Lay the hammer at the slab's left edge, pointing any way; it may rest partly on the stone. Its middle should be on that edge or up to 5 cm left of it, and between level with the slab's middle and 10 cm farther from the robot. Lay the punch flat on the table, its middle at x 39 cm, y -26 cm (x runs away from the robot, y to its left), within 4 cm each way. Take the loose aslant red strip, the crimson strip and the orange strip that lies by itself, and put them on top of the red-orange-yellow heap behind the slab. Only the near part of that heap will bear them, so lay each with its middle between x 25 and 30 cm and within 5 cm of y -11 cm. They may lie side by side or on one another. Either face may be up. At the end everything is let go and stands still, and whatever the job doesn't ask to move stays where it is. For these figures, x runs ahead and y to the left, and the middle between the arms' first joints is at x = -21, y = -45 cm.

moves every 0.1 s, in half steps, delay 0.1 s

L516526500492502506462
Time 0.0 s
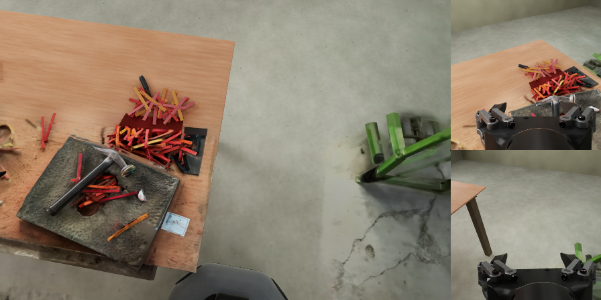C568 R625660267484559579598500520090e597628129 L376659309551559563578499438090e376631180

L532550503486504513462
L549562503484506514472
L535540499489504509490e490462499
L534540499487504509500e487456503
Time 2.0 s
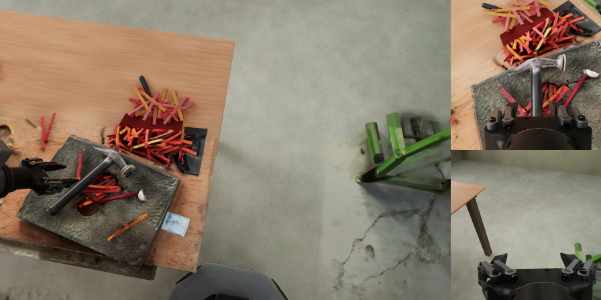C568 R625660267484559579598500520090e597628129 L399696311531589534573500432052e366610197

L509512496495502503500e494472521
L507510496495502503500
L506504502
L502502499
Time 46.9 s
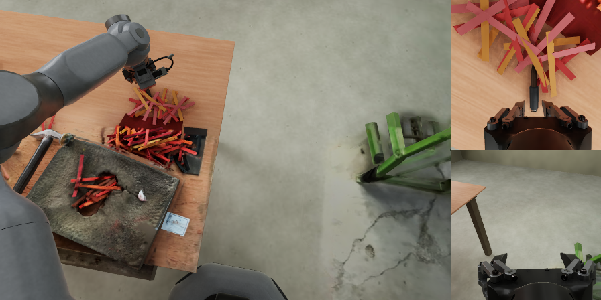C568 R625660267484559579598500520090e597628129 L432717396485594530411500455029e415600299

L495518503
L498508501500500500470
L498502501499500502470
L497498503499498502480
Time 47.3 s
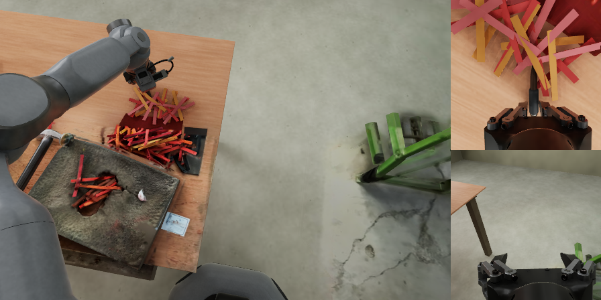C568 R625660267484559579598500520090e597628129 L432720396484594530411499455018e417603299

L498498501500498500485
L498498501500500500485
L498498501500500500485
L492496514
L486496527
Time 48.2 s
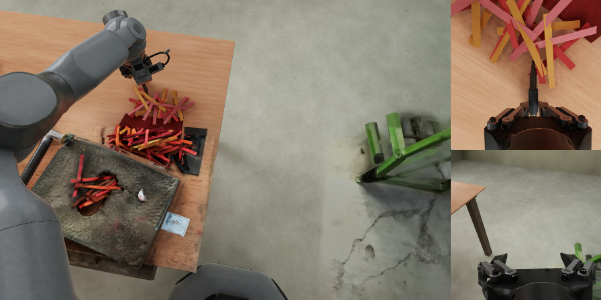C568 R625660267484559579598500520090e597628129 L429718400483594529411498455016e419604300

L521454500
L510484501
hold
hold
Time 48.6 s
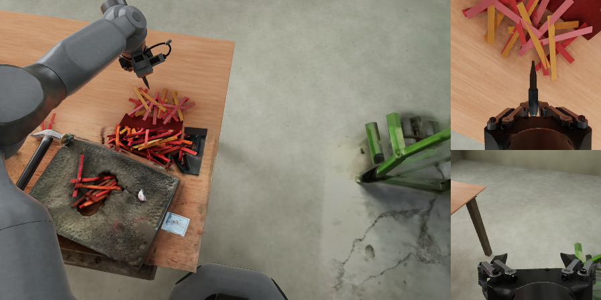C568 R625660267484559579598500520090e597628129 L431709400484594530411499455016e418599299

hold
L527496485500502500490
L554494471500504500490
L574492466501506498490
L550494478
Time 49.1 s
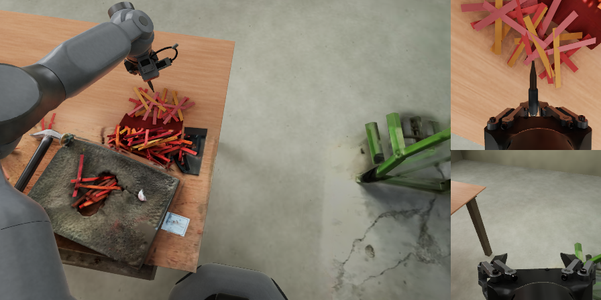C568 R625660267484559579598500520090e597628129 L435709397483594530411498455016e417597299

L550494477500506500490
L556492472
L572492466501508498490
L551494479501506498490
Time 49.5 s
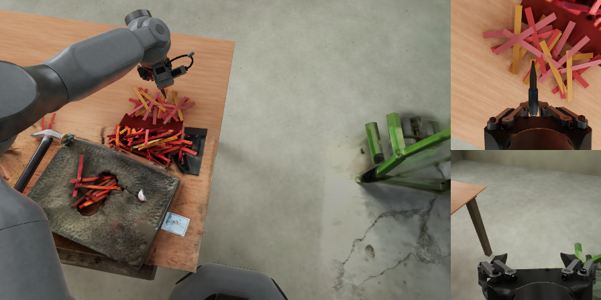C568 R625660267484559579598500520090e597628129 L447708391484594531409499458016e418594299

L548494478500504500490
L559496473500504500490
L576496465501508498490
L552496477
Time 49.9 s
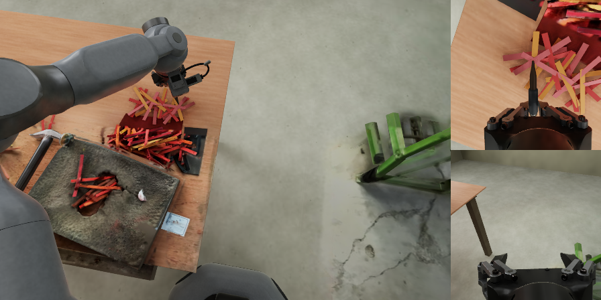C568 R625660267484559579598500520090e597628129 L458708385486594531408499461016e419592299

L548500478500504500490
L557502474500504500490
L574504466498508499490
L548502476
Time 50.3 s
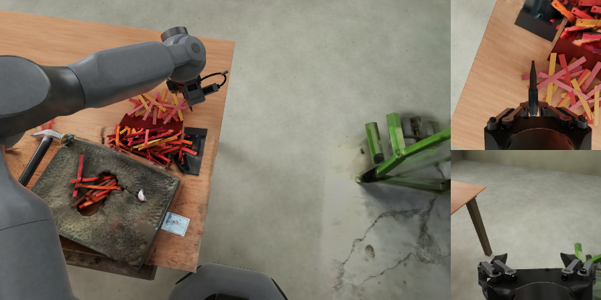C568 R625660267484559579598500520090e597628129 L467709381486594531407499463016e422592300

L543512479500504500490e511512505
L543520479e514518508
L551526473501506498490
L541520478
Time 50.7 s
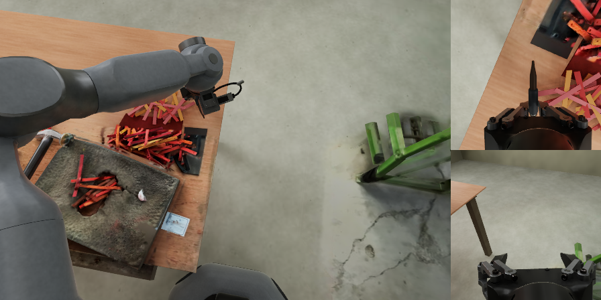C568 R625660267484559579598500520090e597628129 L476711376487594532406499465016e426593302

L529514485
L519516491
L510518494
L505520497
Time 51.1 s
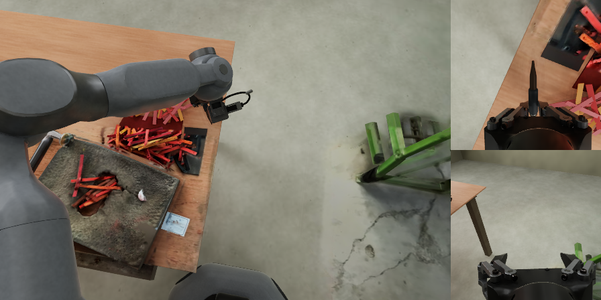C568 R625660267484559579598500520090e597628129 L482715373488594532406499467016e428595303

L504516501
L501512502
L502512501
L502512501
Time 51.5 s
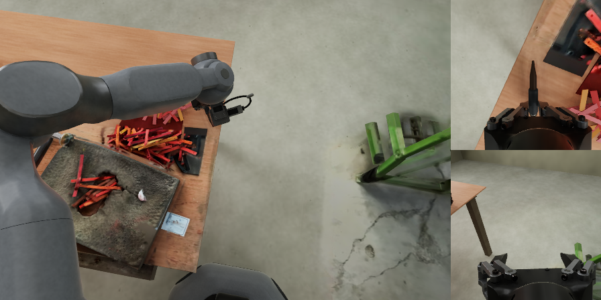C568 R625660267484559579598500520090e597628129 L483718372488594532406499467016e429597303

L502514501
L501508502
hold
hold
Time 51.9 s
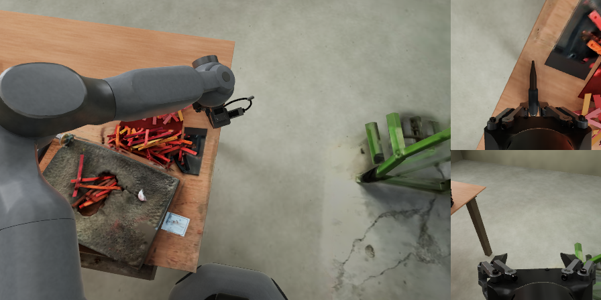C568 R625660267484559579598500520090e597628129 L483720372488594532405499467016e430598304

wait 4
L498500499500500500515
L500500500500500500515
L500500500498500499512
hold
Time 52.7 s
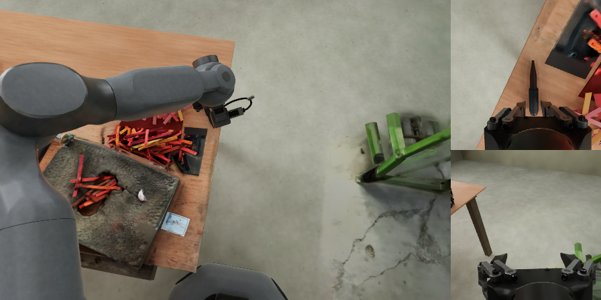C568 R625660267484559579598500520090e597628129 L483719373488594532405499467027e430598304

hold
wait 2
L501470498
L500440500
L504416501502502499531
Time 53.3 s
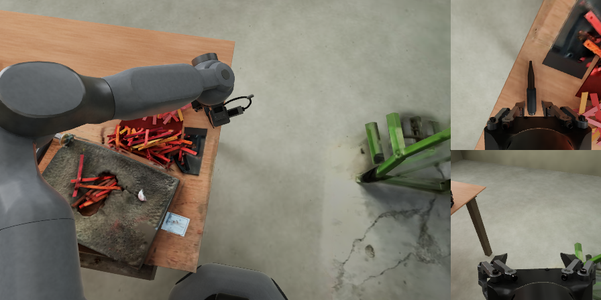C568 R625660267484559579598500520090e597628129 L483717372488594531406499467029e429596303

L503414497502502499531
L500420484500500500521
L499420475500500500506
L499424465
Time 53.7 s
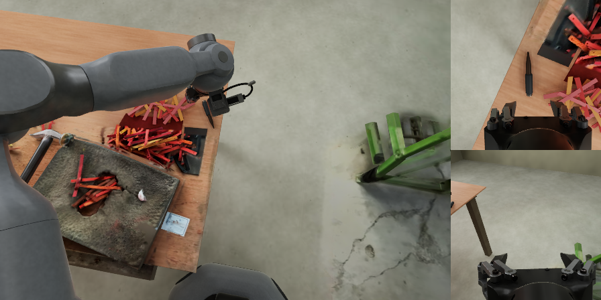C568 R625660267484559579598500520090e597628129 L482701370488594531406498467059e425587300

L497428460
L499458473
L502484492
hold
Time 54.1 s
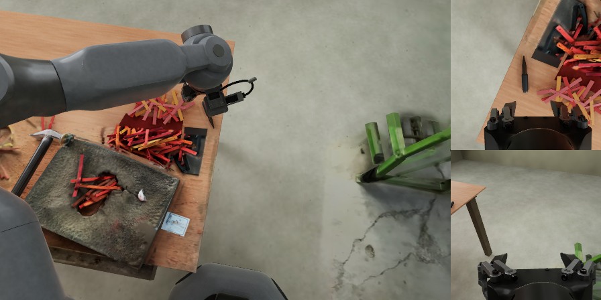C568 R625660267484559579598500520090e597628129 L482690364488594532405499467059e420581297

hold
hold
hold
hold
